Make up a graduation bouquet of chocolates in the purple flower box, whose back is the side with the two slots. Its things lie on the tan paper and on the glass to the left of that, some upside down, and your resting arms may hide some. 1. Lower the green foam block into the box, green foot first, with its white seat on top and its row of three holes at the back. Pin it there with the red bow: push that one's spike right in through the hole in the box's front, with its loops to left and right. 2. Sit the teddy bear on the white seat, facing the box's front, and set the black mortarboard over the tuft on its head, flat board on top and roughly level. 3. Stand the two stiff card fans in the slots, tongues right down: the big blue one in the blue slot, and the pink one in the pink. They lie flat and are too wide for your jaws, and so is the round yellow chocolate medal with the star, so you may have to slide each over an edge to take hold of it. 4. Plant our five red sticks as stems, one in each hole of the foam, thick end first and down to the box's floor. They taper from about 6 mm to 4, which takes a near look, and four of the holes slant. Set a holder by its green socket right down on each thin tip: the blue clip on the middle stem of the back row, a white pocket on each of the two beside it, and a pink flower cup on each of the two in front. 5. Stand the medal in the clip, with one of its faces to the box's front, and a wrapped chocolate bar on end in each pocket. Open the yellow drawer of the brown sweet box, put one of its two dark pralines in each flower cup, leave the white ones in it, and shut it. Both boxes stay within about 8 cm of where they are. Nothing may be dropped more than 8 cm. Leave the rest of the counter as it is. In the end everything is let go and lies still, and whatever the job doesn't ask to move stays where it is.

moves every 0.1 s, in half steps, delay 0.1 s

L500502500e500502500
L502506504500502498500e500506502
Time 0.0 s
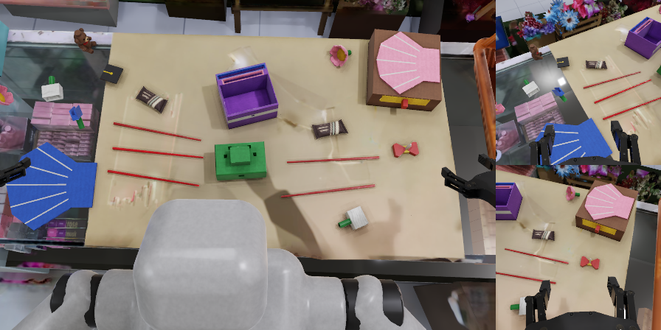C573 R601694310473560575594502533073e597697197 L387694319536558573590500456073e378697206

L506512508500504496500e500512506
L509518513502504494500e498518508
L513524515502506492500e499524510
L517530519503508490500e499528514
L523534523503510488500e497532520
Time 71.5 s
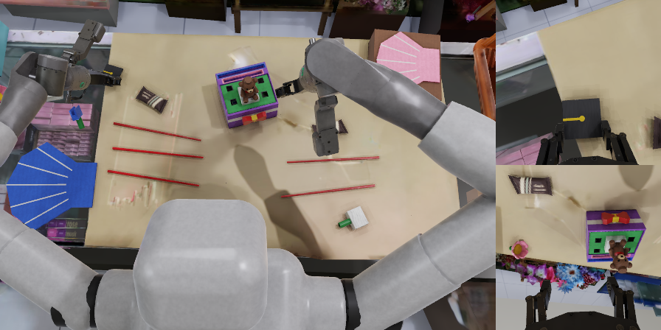C573 R527702354493593536403503475071e592636281 L408756394516587547595500467047e376671293

L478438533
L457430562
L463452552
L485482519
hold
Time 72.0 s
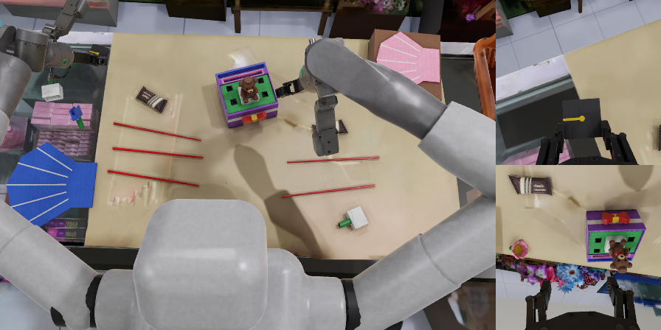C573 R527702354493593536403503475071e592636281 L402745403517586548595500467047e380667296

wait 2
L552480507502512498490e511490511
L684426510506546492490e540466532
L835366484511584491490e577436552
L743398481508560494490e556452537
L758400426508570498490e570442532
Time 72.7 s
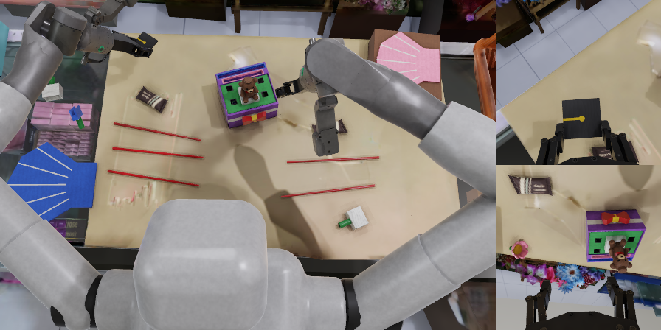C573 R527702354493593536403503475071e592636281 L448727400539583541574498433047e389659302

L794400358504590506490e593424529
L731420382504570504490e575442520
L646454390502552508490e560454507
L603474401500542508490e548464503
L576482430500528504490e534476502
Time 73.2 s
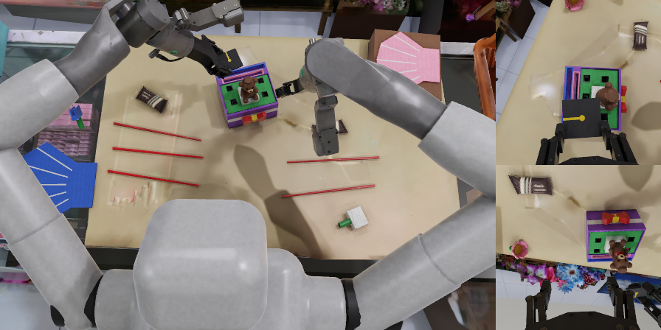C573 R527702354493593536403503475071e592636281 L497712370551585515528500404047e403648306

L515496489
hold
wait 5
L502510502502500500490
L504522504
L504522500502500498490
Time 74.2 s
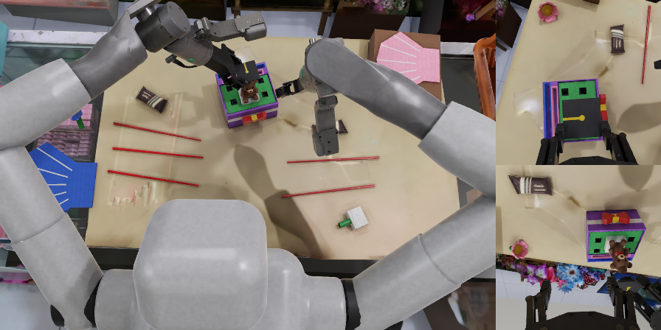C573 R527702354493593536403503475071e592636281 L499713370551585515526502403047e407646307

L502520498
L500518498
L500518498
L498520498
L498514498500500502520
